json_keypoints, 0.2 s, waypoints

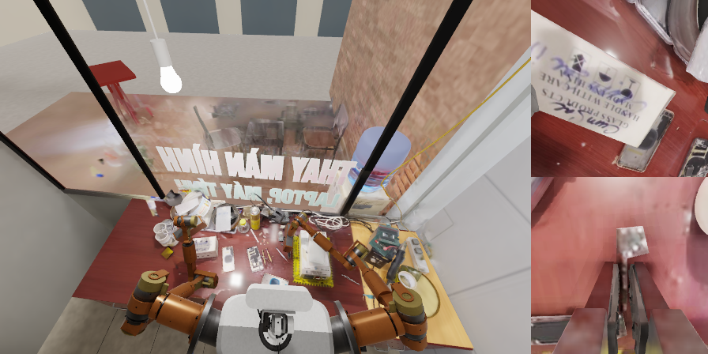R 470 -84 16, 1 12 -99, 99 -10 -1, 4. L 422 451 209, 26 -2 -97, 61 -77 18, 84. Camera -105 32 1312, 67 3 -74, 5 -100 1
{"right": {"points": [468.8, -98.9, 135.6, 457.5, -82.8, 16.6, 481.6, -85.3, 16.4]}, "left": {"points": [391.0, 453.4, 324.4, 453.8, 410.8, 217.9, 390.5, 490.8, 199.1]}}

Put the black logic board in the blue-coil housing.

{"right": {"points": [458.8, -92.8, 172.4, 448.7, -76.3, 53.6, 468.7, -77.0, 53.5]}, "left": {"points": [391.2, 453.3, 324.6, 453.8, 410.9, 218.1, 390.9, 490.4, 199.4]}}
